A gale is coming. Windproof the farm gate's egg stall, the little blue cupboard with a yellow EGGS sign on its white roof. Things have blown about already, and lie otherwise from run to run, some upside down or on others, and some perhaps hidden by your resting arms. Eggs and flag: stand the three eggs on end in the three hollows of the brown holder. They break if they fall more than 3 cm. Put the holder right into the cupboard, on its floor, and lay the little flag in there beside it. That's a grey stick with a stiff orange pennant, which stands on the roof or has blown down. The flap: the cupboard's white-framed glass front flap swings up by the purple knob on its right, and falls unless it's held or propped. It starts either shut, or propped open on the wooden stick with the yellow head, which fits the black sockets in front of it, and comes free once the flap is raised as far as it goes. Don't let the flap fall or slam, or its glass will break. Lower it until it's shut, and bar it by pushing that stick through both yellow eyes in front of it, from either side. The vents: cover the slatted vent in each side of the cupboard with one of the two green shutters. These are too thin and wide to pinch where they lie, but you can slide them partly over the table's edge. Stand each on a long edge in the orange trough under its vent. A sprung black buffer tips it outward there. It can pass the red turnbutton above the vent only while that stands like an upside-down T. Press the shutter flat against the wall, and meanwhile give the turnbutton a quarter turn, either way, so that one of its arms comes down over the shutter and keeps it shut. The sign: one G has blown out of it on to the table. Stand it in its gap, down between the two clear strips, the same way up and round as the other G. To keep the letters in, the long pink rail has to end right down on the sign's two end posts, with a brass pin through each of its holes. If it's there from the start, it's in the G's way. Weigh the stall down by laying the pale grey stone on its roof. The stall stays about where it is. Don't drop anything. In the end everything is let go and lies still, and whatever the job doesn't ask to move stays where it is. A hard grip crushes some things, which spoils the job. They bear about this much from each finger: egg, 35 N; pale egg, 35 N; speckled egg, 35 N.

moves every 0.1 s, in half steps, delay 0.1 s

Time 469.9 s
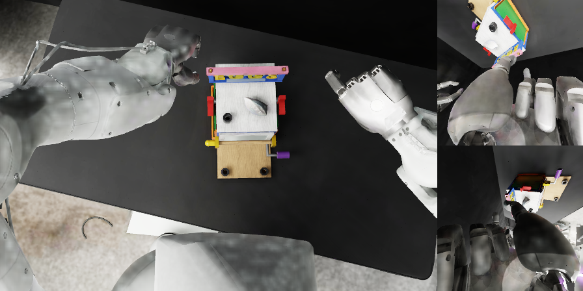C581 R555669306495578562552555435026e603600203 L481684322515599504496496600033e434575259

L494496499
L496498500
hold
hold
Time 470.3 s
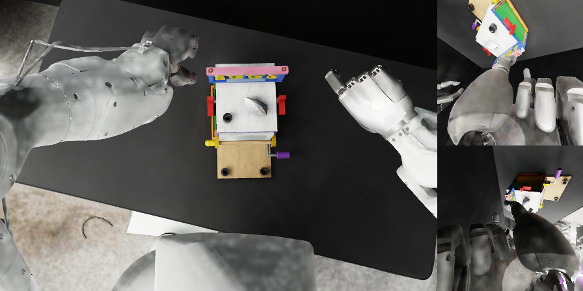C581 R555669306495578562552555435026e603600203 L480683322515599504496496600033e434575259

hold
hold
hold
hold
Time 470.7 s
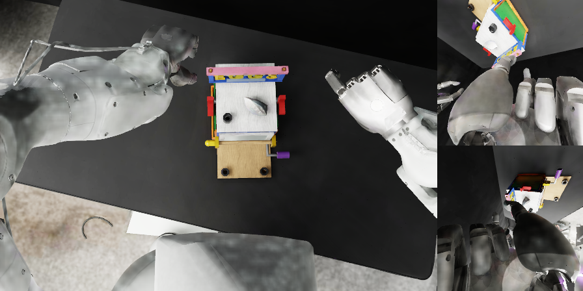C581 R555669306495578562552555435026e603600203 L480683322515599504496496600033e433575259

hold
hold
hold
hold
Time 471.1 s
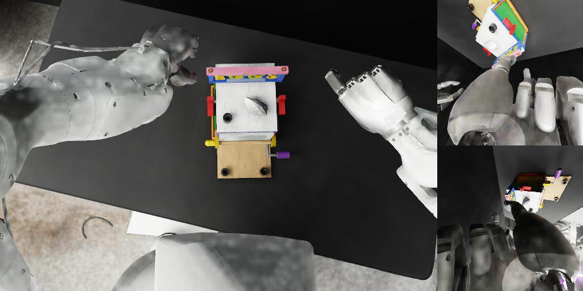C581 R555669306495578562552555435026e603600203 L480683322515599504496496600033e433575259

hold
hold
hold
hold
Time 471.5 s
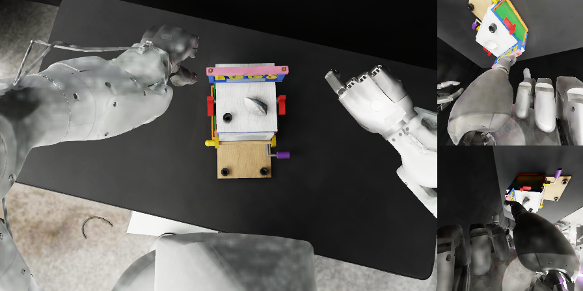C581 R555669306495578562552555435026e603600203 L480683322515599504496496600033e433575259

done
